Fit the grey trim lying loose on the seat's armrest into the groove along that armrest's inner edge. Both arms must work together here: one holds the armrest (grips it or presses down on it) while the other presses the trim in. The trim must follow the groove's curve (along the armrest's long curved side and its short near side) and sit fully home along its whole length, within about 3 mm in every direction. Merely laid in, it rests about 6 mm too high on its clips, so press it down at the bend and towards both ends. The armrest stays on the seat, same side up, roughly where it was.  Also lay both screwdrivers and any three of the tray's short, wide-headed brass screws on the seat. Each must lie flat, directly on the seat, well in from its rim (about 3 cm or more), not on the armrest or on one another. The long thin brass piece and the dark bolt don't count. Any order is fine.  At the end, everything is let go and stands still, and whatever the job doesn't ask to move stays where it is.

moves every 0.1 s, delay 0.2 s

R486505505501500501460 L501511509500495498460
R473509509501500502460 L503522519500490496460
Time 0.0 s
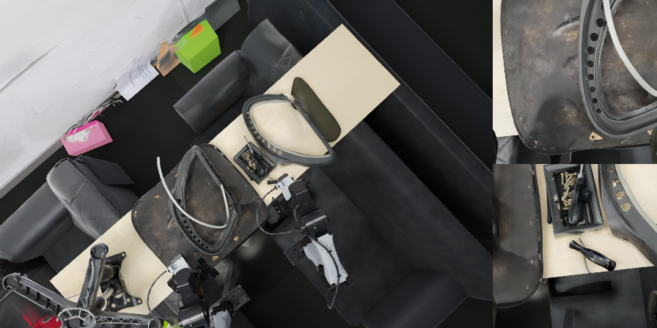C585 R537792248471589536580502560098 L449791181470588537581502559098

R474509508501500502473 L501520518500489496460
R473511509500502503491 L500522520500487496469
R469510511501503504500 L499522523501485497482
R462512513501503504500 L501527527500483496500
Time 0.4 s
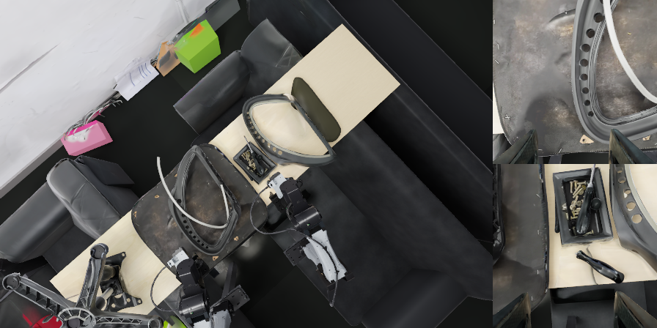C585 R530795250469588537578502562053 L450797185472590534577500564039

R474511508499503502500 L500521518499487497500
R474511508499504502500 L499521519500486497500
R469510511501504504500 L499521522501485497500
R461512513502503504500 L500528528500484496500
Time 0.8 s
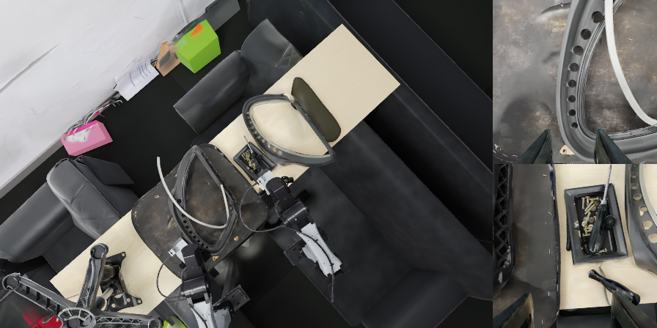C585 R520798254466586538578503562051 L451806192473592528568497573029

R474512508500503502500 L499522520499487497500
R474511508500503502500 L499522520500487497500
R469510511501503504500 L500521523501486497500
R461512513501502504500 L501527529500484496500
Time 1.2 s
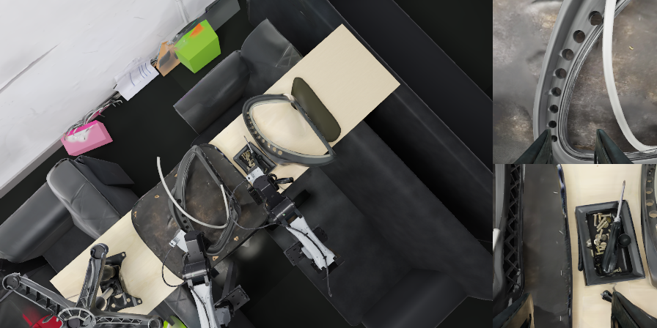C585 R510802257464585539578505562051 L451814199475594523559496581029

R472510509500502503500 L500519522500488498500
R472506510501503504500 L499515523502489498500
R466501512503503505500 L499512525503489499500
R459504514503502505500 L500518529502489498500
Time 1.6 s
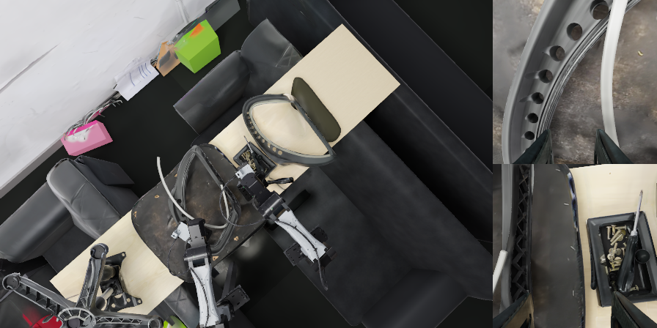C585 R500808260463584540579506562051 L452825205477596514547498588029

R468501511503502505500 L501514523501491498500
R469498512504502506500 L500503516503494500500
R465495514504502507500 L500492513505497501500
R457500515504502506500 L500489511505499501500
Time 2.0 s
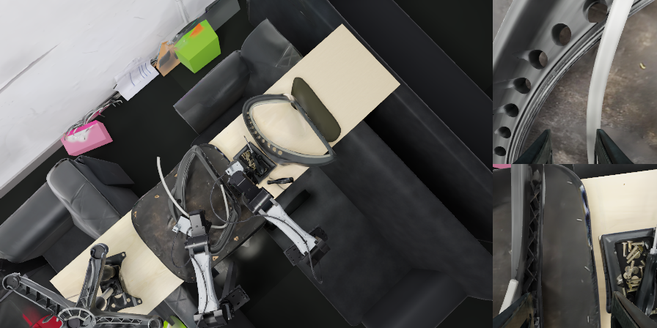C585 R490813263461583541579507561051 L452833209479597509538500593029

R467500511503502505500 L499490511505499501500
R467499511503502505500 L500491510505500501500
R464496514504502506500 L500494508503500501500
R459496516504502507500 L500496504
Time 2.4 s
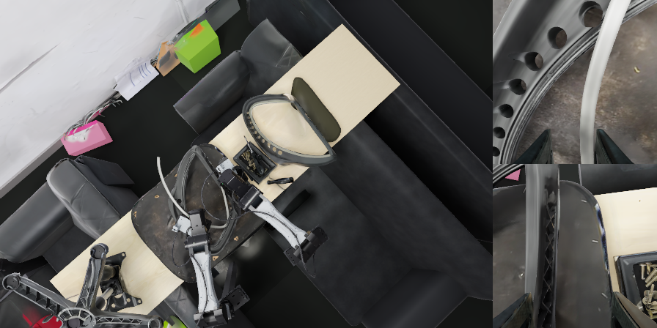C585 R480817267459581542579508561051 L452832211478597511536498593029

R467499511503502505500 L499498503
R472497510503502505500
R474493509504502506500
R474491509504502506500
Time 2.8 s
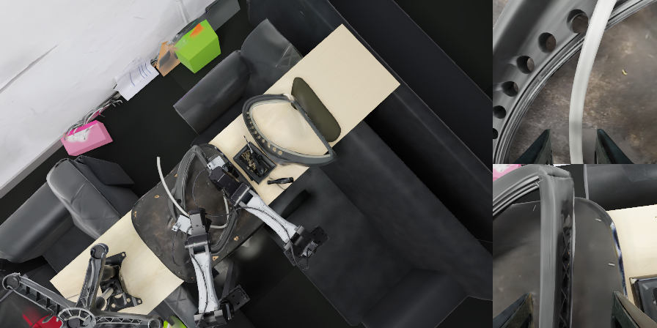C585 R471820270457579543578509561051 L452830212478597513536495593029

R477493507503501505500
R480493507502501505500
R482492506502501505500
R482491506503501505500
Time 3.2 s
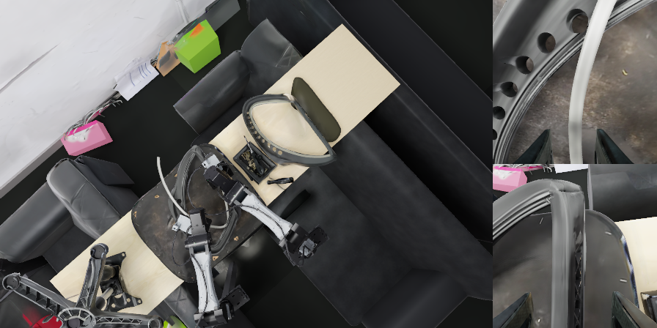C585 R465821272456578545579510561051 L452831213478597513536496593029

R482491505503501505500
R482491505502501504500
R484492504502501504500
R487491503502501504500
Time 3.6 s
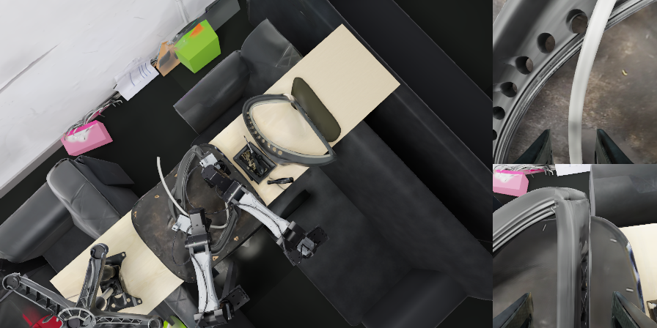C585 R462822273455577545579510561051 L452831213478597513536496593029

R490491502502501503500
R491491502502501503500
R491491502502501503500
R491491502502501503500
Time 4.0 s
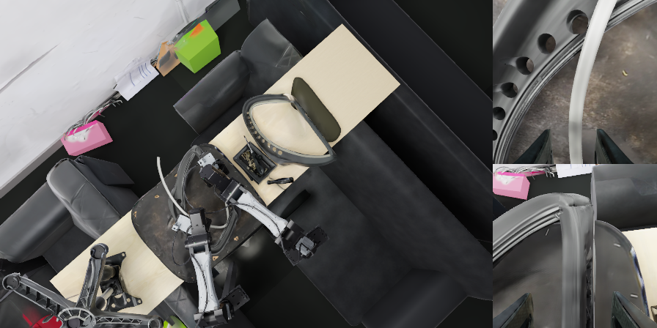C585 R461822274454576546579511561051 L452831213478597513536496593029

R491491501502501503500
R493493501501501503500
R496495501
R498497502
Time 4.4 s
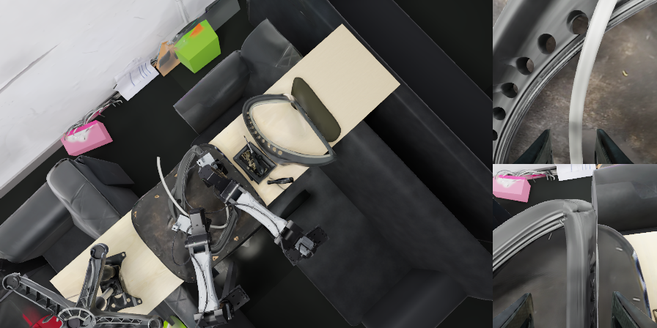C585 R460821274454575547579511561051 L452831213478597513536496593029

hold
hold
hold
hold
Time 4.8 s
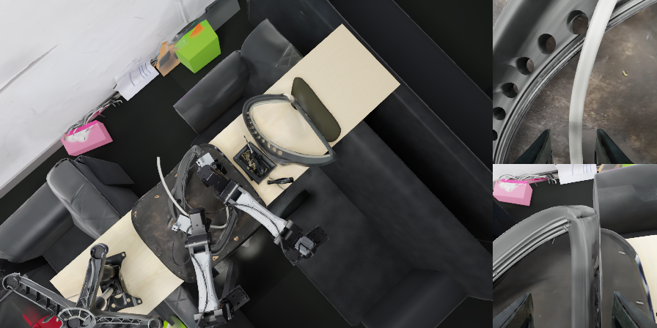C585 R459820274453574547579512560051 L452831213478597513536496593029

L501506500499500500500
L502511500497500499500
L503514500496500499500
L503512500497500499500
L503509500498501500500
L504508500498501500500
L504510500497501499500
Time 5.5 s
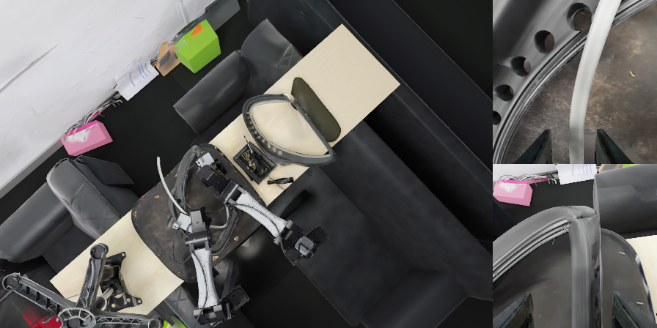C585 R459820274453574547579512560051 L452834213478597510536499593029

L504512499496501499500
L503512499497500499500
L503508499
L503505499
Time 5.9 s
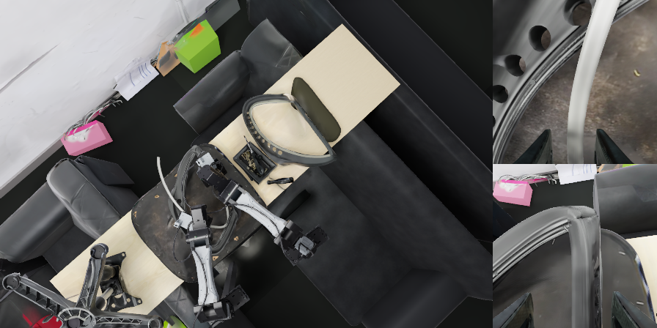C585 R459820274453574547579512560051 L452837213479597507537501593029

L503504499
L503504499
L503504499
L503504499
L503504499
L502504499
L501504498
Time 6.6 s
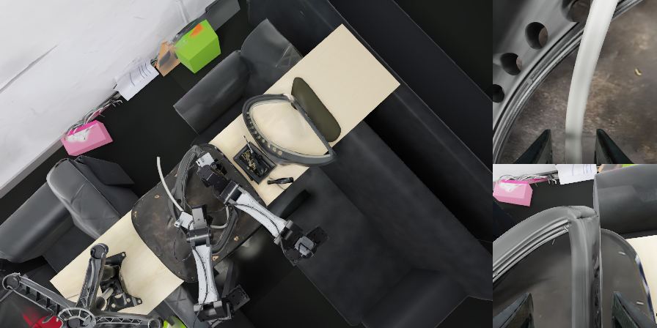C585 R459820274453574547579512560051 L453837213479597507537502593029

L501504498
L501503498
L500501499
L500500499
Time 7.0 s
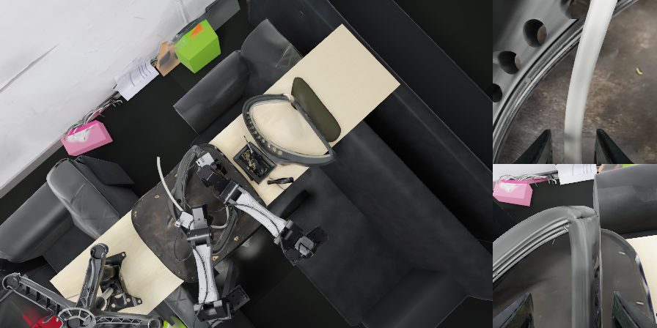C585 R459820274453574547579512560051 L453838213479598506537502593029

L500500500499500500472
L500500500499500500472
L500500500500500500491
L500499500500500500491
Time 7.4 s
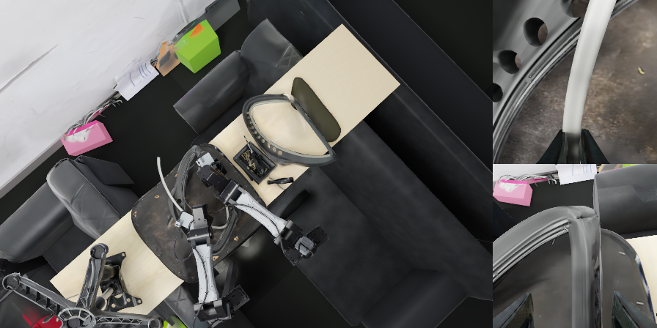C585 R459820274453574547579512560051 L453838213479598506537502593010

L500499500500500500491
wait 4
L500491500502501500491
L500483500505501501491
L497475497508507502491
L494467493510513504491
L491467490511519505491
L490471488509523505491
L488482486506524505491
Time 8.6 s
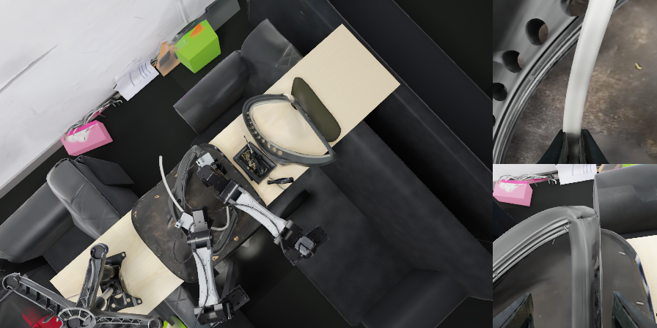C585 R459820274453574547579512560051 L453836212478597511543499590010

L488489486504526506491
L489493486503527505491
L489494487503527505491
L493492491503521504491
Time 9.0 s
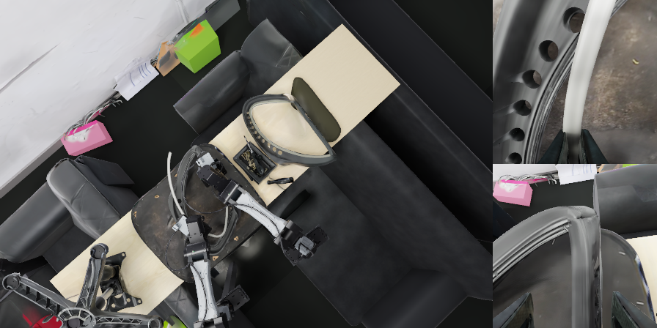C585 R459820274453574547579512560051 L449834208478595520561497579010

L497494494502516503491
L498495497502513502491
L497496497502510501491
L496496497502508501491
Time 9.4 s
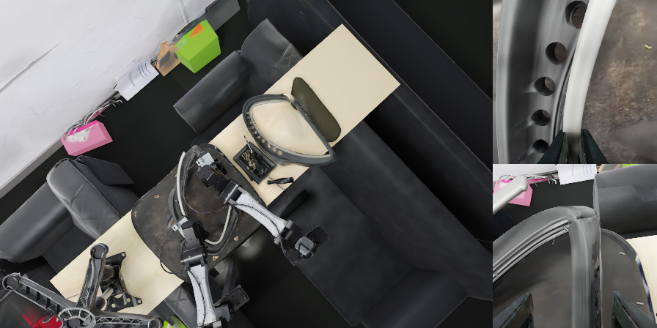C585 R459820274453574547579512560051 L447835206479595523573500568010

L496497497502507501491
L496499497502507500491
L496499497502507500491
L497497498502505500491
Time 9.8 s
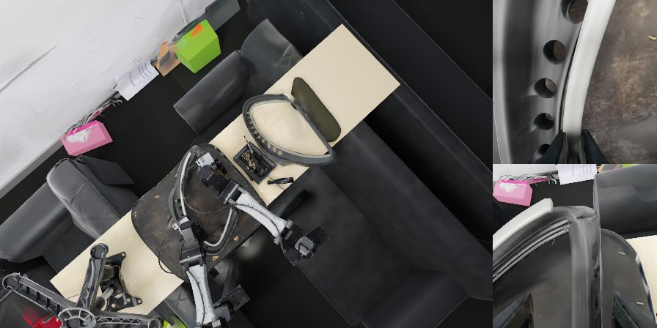C585 R459820274453574547579512560051 L447837205481596522578501562010

L499495499502504501491
L499495500503503501491
L499494500503502500491
L499494499503502500491
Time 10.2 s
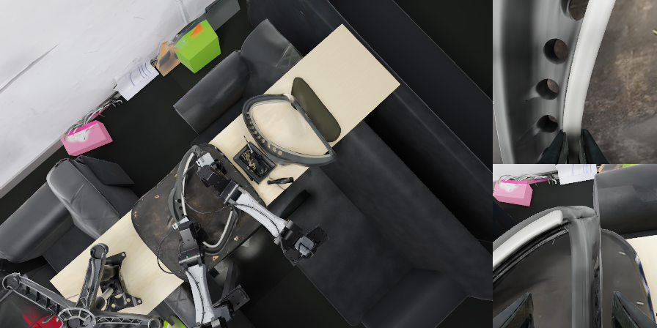C585 R459820274453574547579512560051 L446838204482596522581501559010

L499494500503502500491
L499494499
L499493500
L499493500
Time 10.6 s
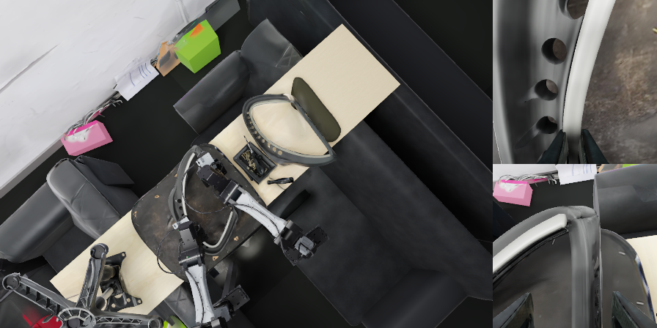C585 R459820274453574547579512560051 L446839204483596523581501558010

L499495501
L500498500
hold
hold
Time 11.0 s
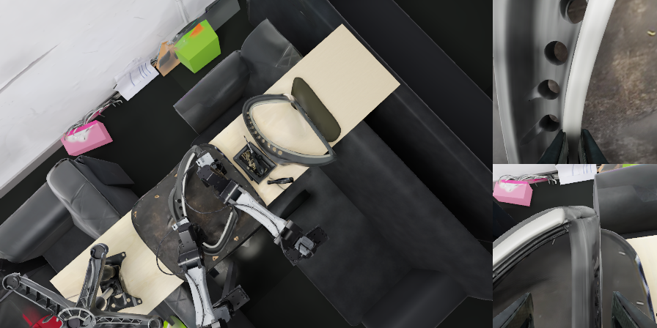C585 R459820274453574547579512560051 L446837204483595525582500557010

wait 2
L499503500499499500491
L499506501498500500491
L498507501
L498510501497500499491
L497513501496500499491
L497515501496500499491
L498515501496500499491
L499514501496500499491
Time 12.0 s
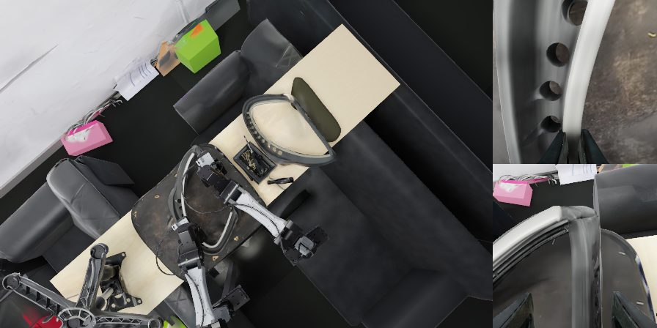C585 R459820274453574547579512560051 L445837204483595525582500557010

L500514500496500499491
L500514500496500499491
L500514500495500499491
L500514500495500499491
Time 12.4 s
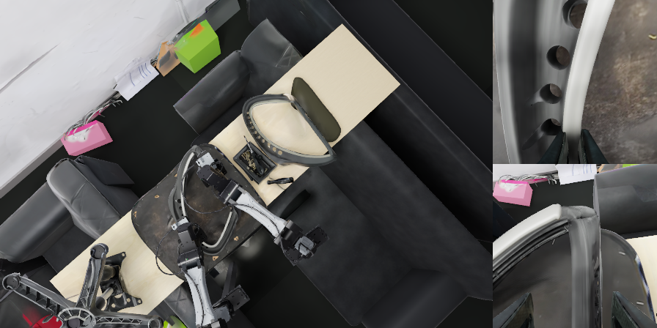C585 R459820274453574547579512560051 L445837205482595526582500557010

L500510500496500499491
L500504500
hold
hold
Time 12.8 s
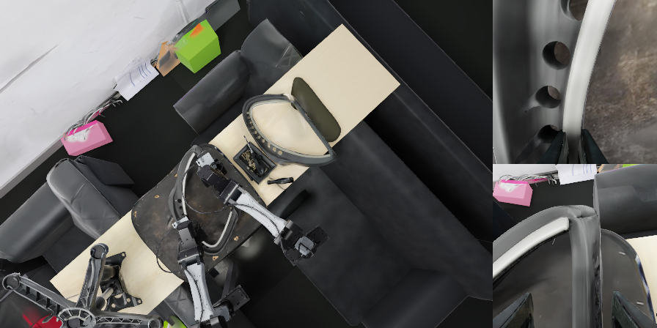C585 R459820274453574547579512560051 L445841205484596522582500557010

hold
R501510500494499494500 L500500501500500500514
R502521500488498489500 L499499501500500500511
R501532500485498486500 L500499501500500500508
R500537501484498487500
R500527503489498492500
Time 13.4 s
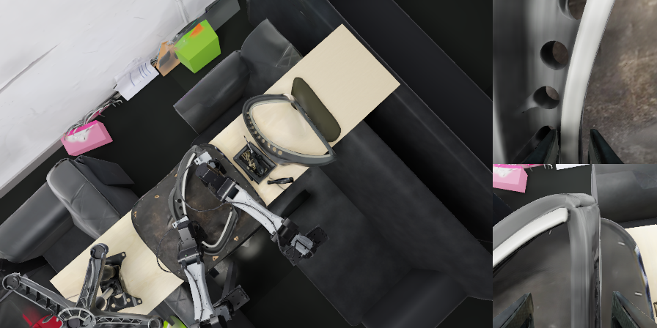C585 R459822274457580543579510560051 L445841205484596522582500557021

R499519503494498496500
R501514501496498497500
R502509499497499498500 L500493500502500500500
R503508499497499498500 L501488499
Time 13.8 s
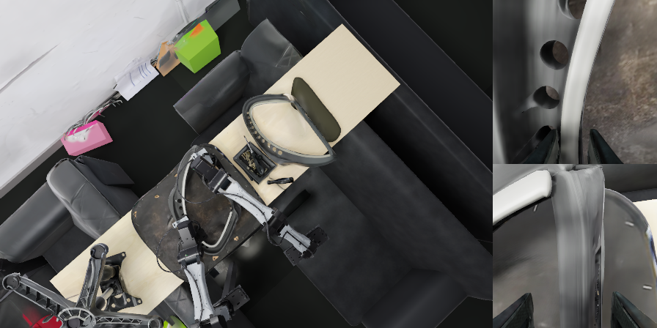C585 R458833274468590531580508560051 L445841205484596522582500557021

R504506499 L501488499
R504505499498499498463 L502487498
R504505499498500498463 L504488496501500499500
R504505499498500499483 L505487494501500498500
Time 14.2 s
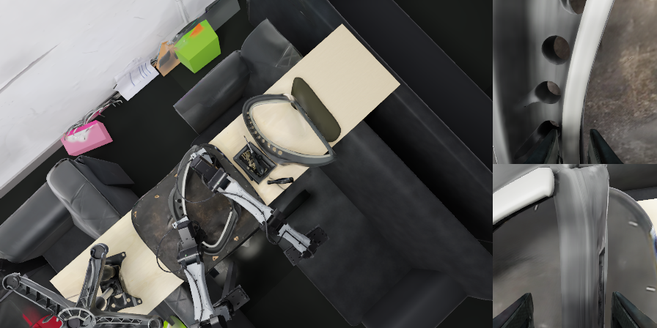C585 R458834274468590530580509560041 L446841204485597520582501557021

R502504499499500499492 L505486495501500498500
R502505499498500499492 L506486496502500497500
R502504499499500499492 L506485497502500497500
R502504499 L504486499503500498500
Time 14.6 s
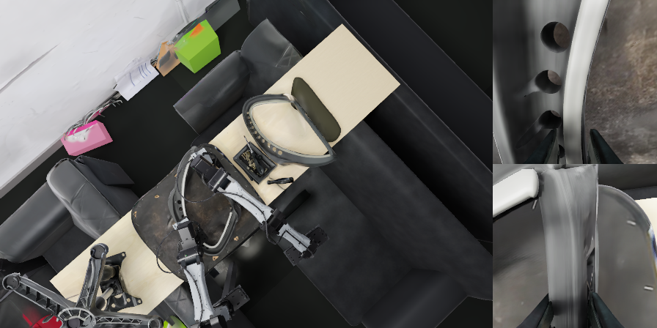C585 R459834274468590529579508560023 L447840201487598516582502557021

R502504499 L502487501505500499500
R502504499 L502489502505500499500
R501503498 L502489501504500499500
R500501498 L502489501504500500500
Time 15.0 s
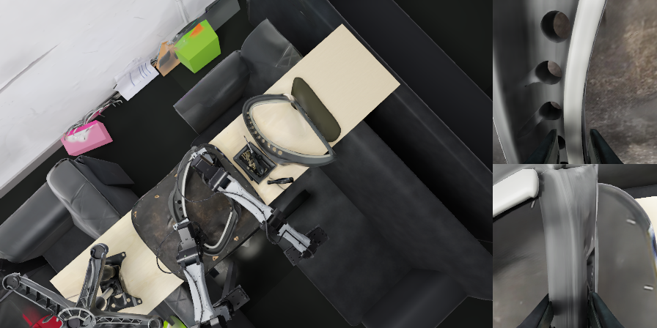C585 R459834275469591528580509560023 L448839200488598514582502557021

L501489501504500500500
L501490501504499500500
L501493501503500500500
R501498500 L500496500
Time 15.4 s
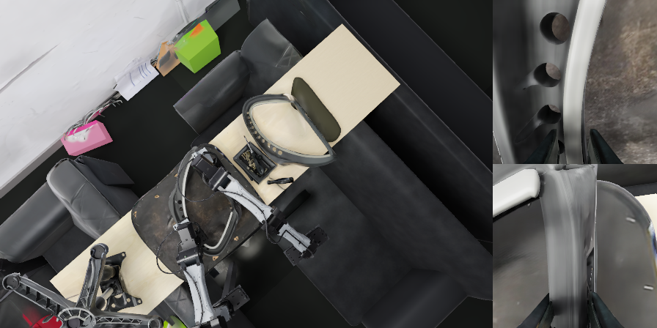C585 R459835275469591528580509560023 L448838200489598516582500557021

R501498500
R500497500
R499495500
R499495500
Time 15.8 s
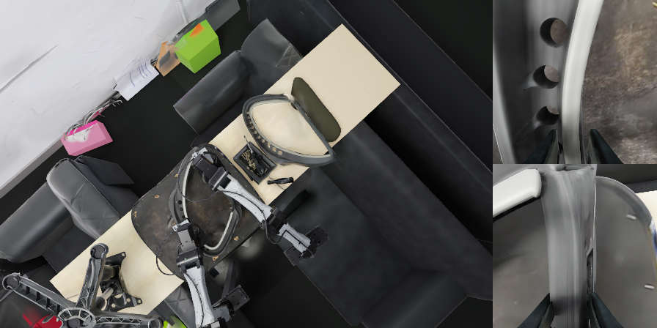C585 R460836274470591527580509560022 L448837201489598518582499557021

R499495500 L502496496502499501500
R499495500 L504490492503500501500
R499495500 L504493491
R499495500 L503501493
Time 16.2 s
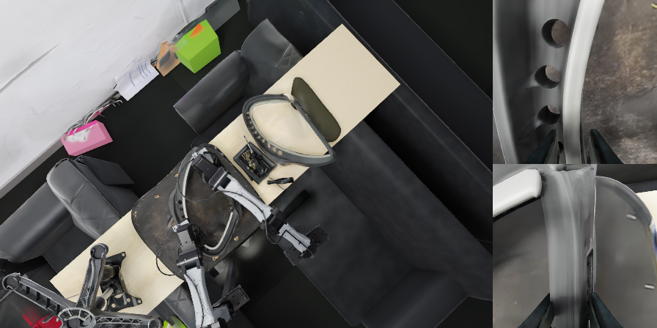C585 R460836274470591527580509560022 L448835200488597520582499557021

R499495500 L503510494
R499495501 L503512494497500499500
R499495500 L503512494497500499500
R499495501 L503511495497500499500
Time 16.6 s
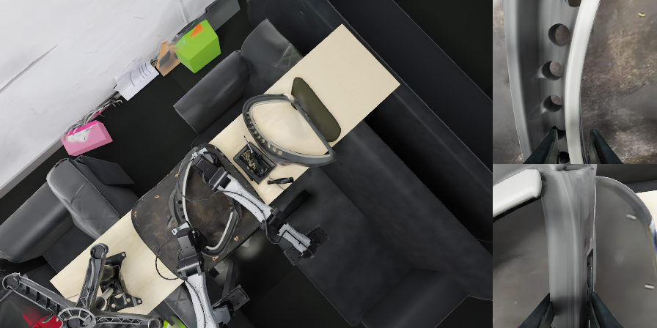C585 R460836274470591527580509560022 L448831200487596524582498557021

R499495501 L502506498
R499496500 L501504499
R499496500 L501504499
R499497500 L501503500
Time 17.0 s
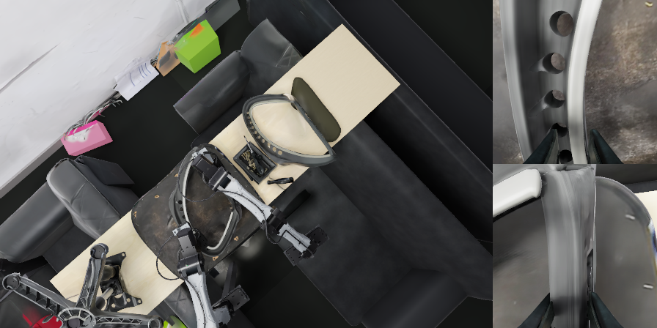C585 R460836275470591528580508560022 L449833199487597522582498557021

R499497500
R499497500
R499497500
R499497500
R499497500
R499497500
R499497500
R499497500
R500497500
R499498500
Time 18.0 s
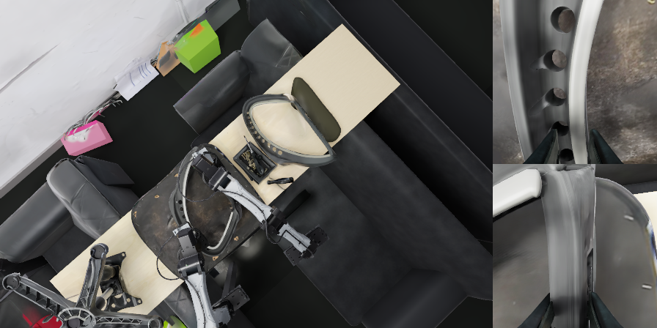C585 R460836275470591528580508560022 L449834198488597521582498557021

hold
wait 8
L500500500500500500479
L500500500500500500479
hold
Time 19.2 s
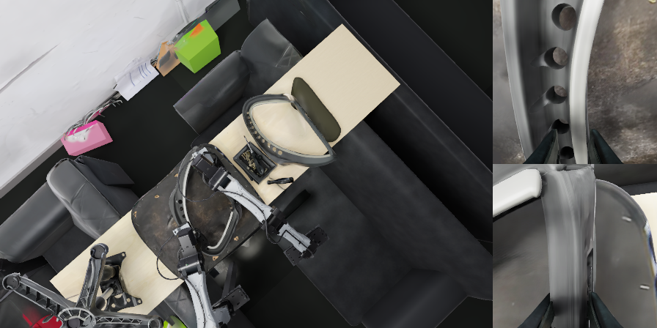C585 R460836275470591529580507560022 L449834198488597521582498557013

hold
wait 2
L500507500498500499500
L500514500496500498500
L500517499494500498500
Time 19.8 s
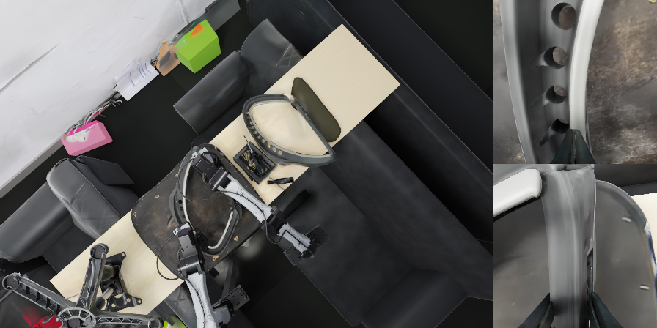C585 R460836275470591529580507560022 L449834198488597521582498557000

L500512499496500499500
L500509499497500499500
L501510498496500499500
L501512498496500498500
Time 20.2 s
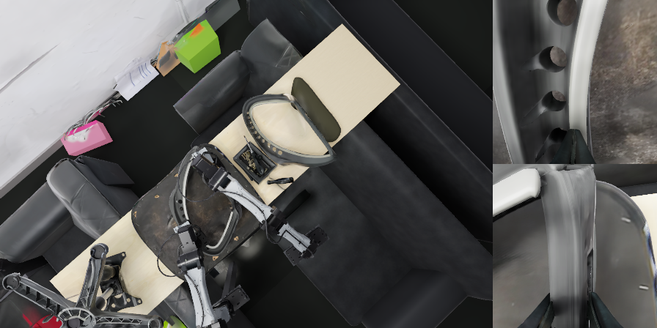C585 R460835275471591529580507560022 L449838198489598517582499557000

L501512498496500498500
L501513498495500498500
L501516498494500498500
R500501499 L501515497494500498500
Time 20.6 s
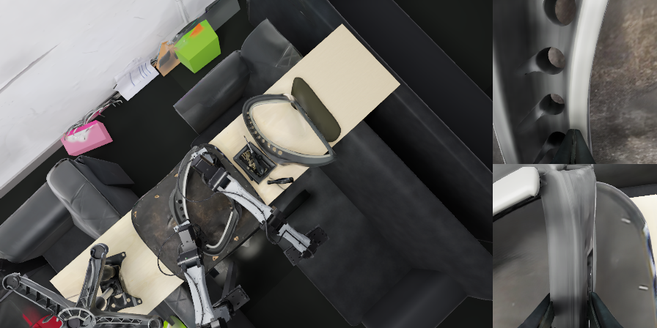C585 R460835275471591530580506560022 L449840199490598515582500557000

R500503498497500501490 L501514496495500499500
R499503497497499501490 L501513495495500499500
R499503497497499501490 L501512495495500498500
R498503496497499501490 L501512495495500498500
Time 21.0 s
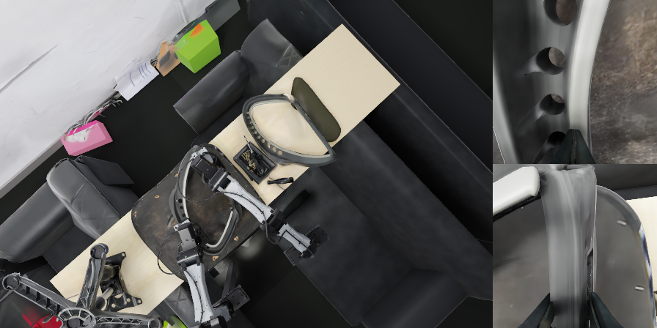C585 R460835276471590531580505560022 L449841199490598515582500557000

R498503496497499501490 L502512495495500498500
R498503496497499501490 L502512495495500499500
R498503496497499501490 L502512495495500499500
R498503496497499501490 L502512495495500498500
R498503496497499501490 L501512495495500498500
R497502496497499502490 L501512495495500498500
R497502497498499502490 L501512495495500499500
R498503496 L502512495495500499500
R498503496 L502512495495500499500
R498503496 L501497495500500500500
R498503496 L501482496505500502500
R499503496 L508473499507500502500
R499502497 L515468502508500502500
R499499499 L526471509506500499500
R500495503505501497490 L534473516505500498500
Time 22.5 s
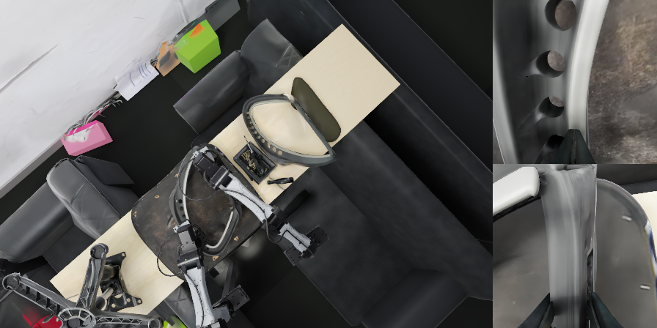C585 R460836275468591525579511560022 L449837199489598518582498557000

R503495508507502496490 L534475518505499497500
R507494514508503496490 L534480519503499496500
R509495516508504496490 L536485519501498495500
R509496516508504496490 L535489518500499495500
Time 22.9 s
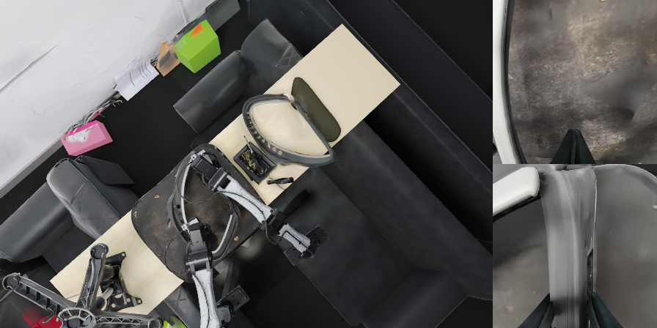C585 R457836271465591521577515561022 L459830204491597522583495555000

R508497514507503496490 L536491518499498495500
R506497511505502497490 L534491518499498495500
R504498507503501498490 L532492517499498495500
R503504503 L525494512499499496500
